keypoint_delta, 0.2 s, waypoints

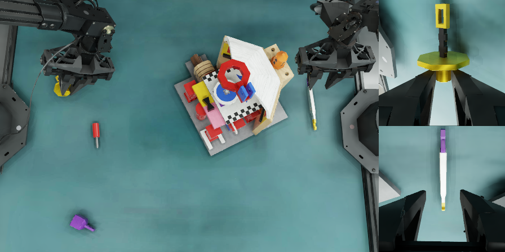R 322 719 255, 1 96 -27, 100 0 2, 34. L -264 748 248, -53 74 -41, 75 64 17, 13. Camera 784, 3 98 21, 100 -3 0

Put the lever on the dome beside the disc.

R500508498504499500495500500 L500500501490492497510509502
